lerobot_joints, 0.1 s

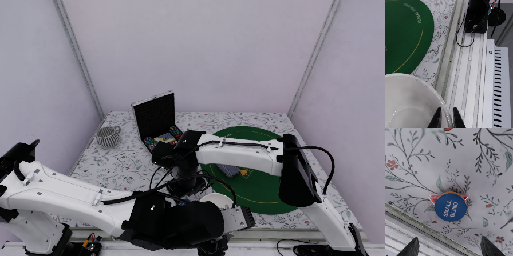R joints 70 135 124 -76 -2 33, 156 43 82, -2 5 -100, 60 -80 -5, 65. L joints -93 98 68 -13 -15 -6, 19 -72 153, 23 -72 -66, -97 -21 -11, 12. Camera -161 16 656, 76 1 -64, 1 -100 0
{"right_j1.pos": 69.7, "right_j2.pos": 134.5, "right_j3.pos": 123.6, "right_j4.pos": -76.1, "right_j5.pos": -2.4, "right_j6.pos": 32.8, "right_grip.pos": 69, "left_j1.pos": -93.2, "left_j2.pos": 98.3, "left_j3.pos": 67.9, "left_j4.pos": -13.1, "left_j5.pos": -15.1, "left_j6.pos": -5.7, "left_grip.pos": 13}

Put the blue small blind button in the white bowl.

{"right_j1.pos": 70.3, "right_j2.pos": 136.1, "right_j3.pos": 121.5, "right_j4.pos": -73.0, "right_j5.pos": -0.1, "right_j6.pos": 31.3, "right_grip.pos": 68, "left_j1.pos": -93.2, "left_j2.pos": 98.3, "left_j3.pos": 67.9, "left_j4.pos": -13.1, "left_j5.pos": -15.1, "left_j6.pos": -5.7, "left_grip.pos": 0}
